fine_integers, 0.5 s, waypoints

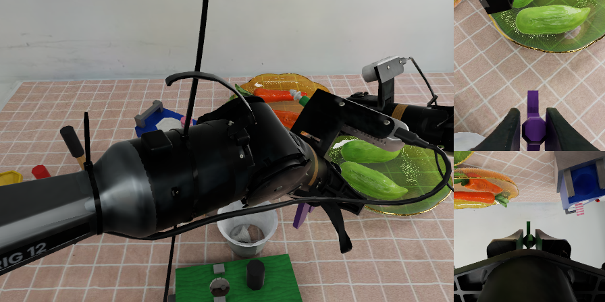R 464 -128 167, 64 70 -32, -68 70 20, 16. L 290 -92 191, 49 -43 -76, -66 -75 0, 15. Camera 13 19 529, 70 1 -71, -1 -100 -3
46443,-12784,16703,-5970,18636,7099,1649,28977,-9243,19064,25632,-9712,9430,1487

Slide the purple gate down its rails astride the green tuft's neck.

45822,-12042,16047,-6205,18825,7302,0,32923,-1981,22242,26766,-8204,9436,0
